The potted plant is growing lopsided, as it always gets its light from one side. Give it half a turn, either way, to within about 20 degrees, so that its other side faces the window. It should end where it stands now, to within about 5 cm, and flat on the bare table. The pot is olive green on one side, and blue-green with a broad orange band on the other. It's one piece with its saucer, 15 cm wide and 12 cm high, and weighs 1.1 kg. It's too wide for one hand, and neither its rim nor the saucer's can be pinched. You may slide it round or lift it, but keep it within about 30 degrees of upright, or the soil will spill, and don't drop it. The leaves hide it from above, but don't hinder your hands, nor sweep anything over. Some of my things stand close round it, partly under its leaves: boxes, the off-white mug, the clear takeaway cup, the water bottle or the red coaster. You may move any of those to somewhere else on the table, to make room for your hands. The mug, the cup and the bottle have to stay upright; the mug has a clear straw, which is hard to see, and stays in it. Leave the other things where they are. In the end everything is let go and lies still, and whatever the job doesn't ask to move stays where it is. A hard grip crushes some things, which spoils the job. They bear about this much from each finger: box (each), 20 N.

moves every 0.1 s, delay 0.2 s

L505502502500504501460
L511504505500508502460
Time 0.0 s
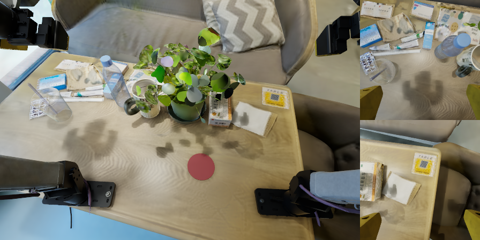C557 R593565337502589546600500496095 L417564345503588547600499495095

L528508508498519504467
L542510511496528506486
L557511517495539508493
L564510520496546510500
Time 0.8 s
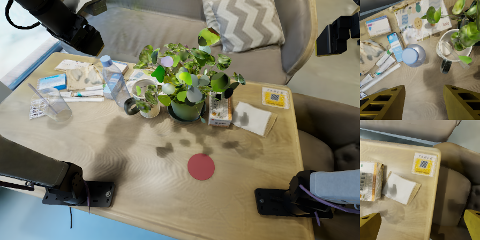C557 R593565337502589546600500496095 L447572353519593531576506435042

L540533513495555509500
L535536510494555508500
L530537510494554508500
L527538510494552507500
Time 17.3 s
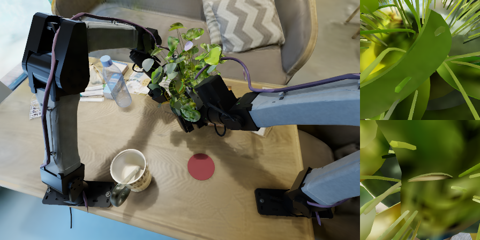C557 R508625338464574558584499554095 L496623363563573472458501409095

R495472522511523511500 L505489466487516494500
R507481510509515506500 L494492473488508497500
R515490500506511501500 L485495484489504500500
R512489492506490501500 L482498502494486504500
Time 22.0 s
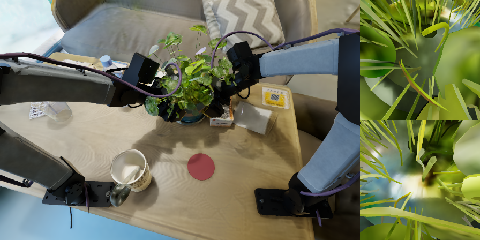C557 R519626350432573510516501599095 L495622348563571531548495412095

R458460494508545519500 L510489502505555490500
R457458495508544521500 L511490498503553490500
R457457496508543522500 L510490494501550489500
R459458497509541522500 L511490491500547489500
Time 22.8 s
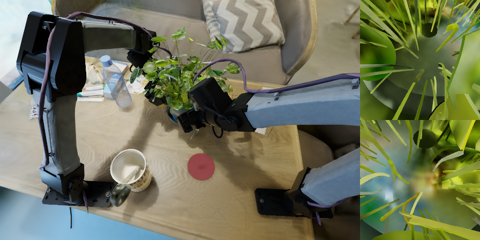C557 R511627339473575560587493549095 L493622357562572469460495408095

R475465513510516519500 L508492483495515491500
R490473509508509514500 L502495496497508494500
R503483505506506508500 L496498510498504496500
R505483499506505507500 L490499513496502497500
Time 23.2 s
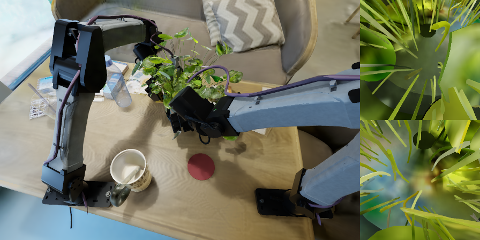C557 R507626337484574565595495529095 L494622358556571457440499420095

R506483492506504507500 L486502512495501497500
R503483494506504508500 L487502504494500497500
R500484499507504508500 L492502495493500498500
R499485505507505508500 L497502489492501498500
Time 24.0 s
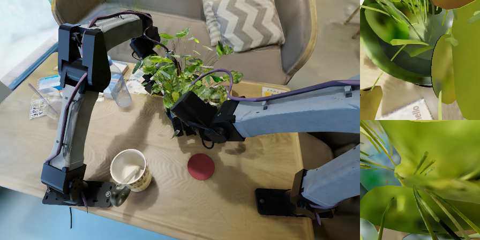C557 R510626333485574566596494528095 L490621364556572459439502421095

R494488506505502506500 L502501494495499498500
R496493504503501504500 L502500495496499498500
R497497502502500503500 L502500497
hold
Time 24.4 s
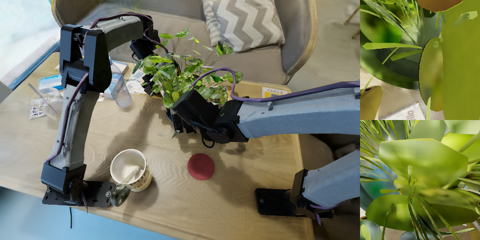C557 R510622334483570569597498525095 L490622363556569455438499421095

hold
hold
hold
hold
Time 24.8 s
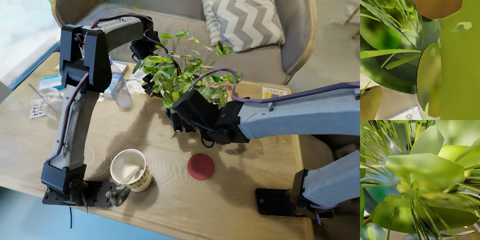C557 R509622335482569571597500525095 L491622362557568454439498421095

hold
R504501494498500498500 L498500507503495504500
R508503489497500496500 L497500513506490507500
R514500476493495492500 L488487511509481514500
R519498466489490488500 L479469510513473520500
R528488461486482486500 L465441502515465524500
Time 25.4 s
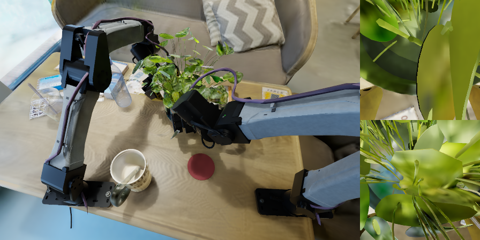C557 R510621332482570570596499526095 L489626361556569455444491417095

R534482458483476485500 L455427497516458525500
R544476460482472487500 L446426485511454523500
R551476463482470488500 L441432476507452520500
R552477468485472492500 L443440467504453515500
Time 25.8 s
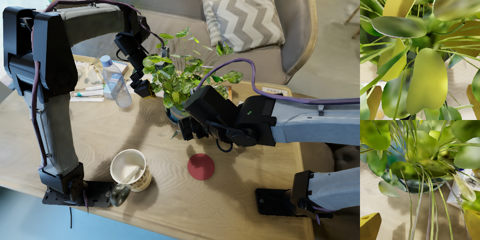C557 R517611322475577559590496543095 L478607354549585480476490403095

R548478469488473495500 L446445457502455512500
R537481473491478497500 L457452457503462508500
R529482477494482499500 L466458460505469505500
R516487481495486500500 L477470473505478503500
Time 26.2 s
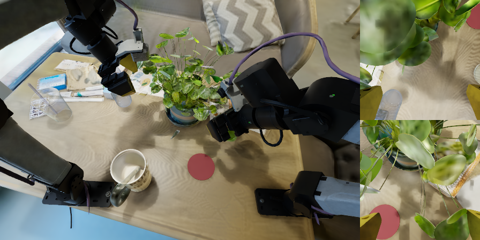C557 R533602318468581550582497557095 L464591342544590499514492401095

R509490485496489501500 L483480484505484503500
R501495489496492500500 L489489496504489503500
R498496493497494500500 L492494502504493503500
R497496496498495501500 L494495505505495502500
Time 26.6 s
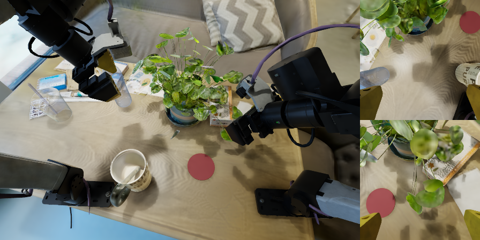C557 R541598313464582545576498565095 L458581331541591508534494406095

R496496497498496501500 L495495506506496502500
R496495497498497501500 L495494506506497502500
R496495498498497501500 L495494506507497501500
R497496498498498501500 L496493506507498501500
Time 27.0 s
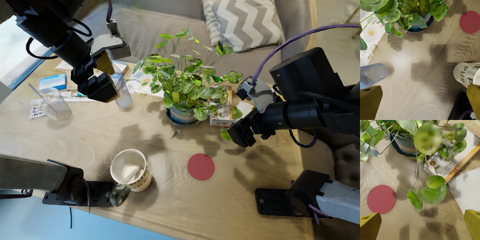C557 R541598313463582544575498566095 L457582331540591508536493407095

R498499499 L498494505506498500500
L499497505503499500500
L500499505
L500500503
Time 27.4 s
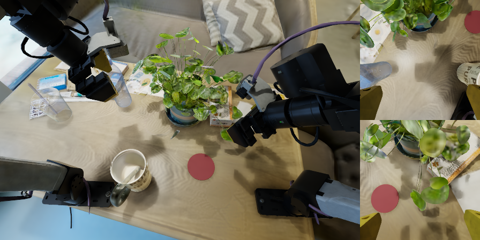C557 R540597312462583541574500568095 L456580331539591514537498407095

L500500502
hold
hold
hold
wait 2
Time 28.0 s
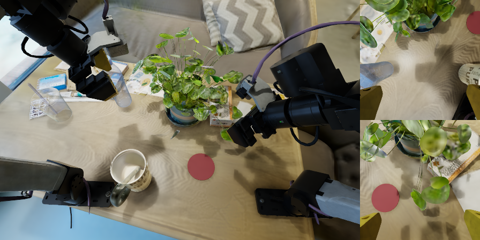C557 R540597312462583541574500568095 L456580332538591514538498407095

hold
hold
hold
hold
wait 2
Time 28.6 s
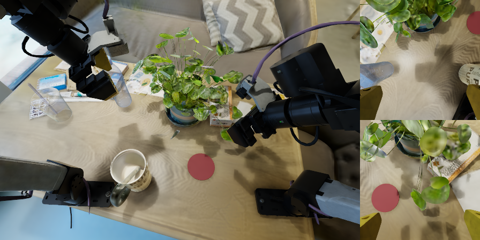C557 R540597312462583541574500568095 L456580332539591514538498407095

hold
hold
hold
hold
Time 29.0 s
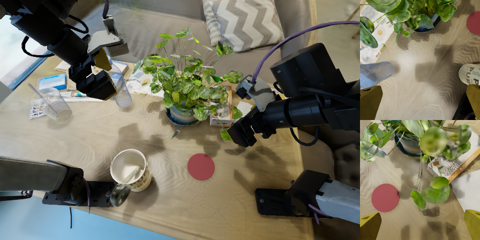C557 R540597312462583541574500568095 L456580332539591514538498407095

hold
hold
hold
hold
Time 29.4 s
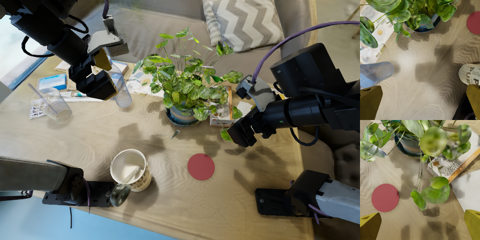C557 R540597312462583541574500568095 L456580332539591514538498407095

done
